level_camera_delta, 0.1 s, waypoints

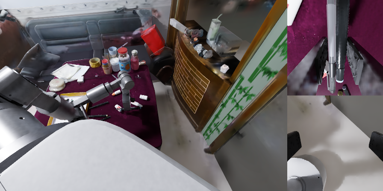R 511 818 27, 24 90 36, 81 1 -58, 94. L -118 812 585, 0 100 1, 12 1 -99, 23. Base. Head 34 49. Camera 870, -1 75 66, 100 1 0

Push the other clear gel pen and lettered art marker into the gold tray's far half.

R501500500501500500500 L460500530501482501488 B500500500 E499500
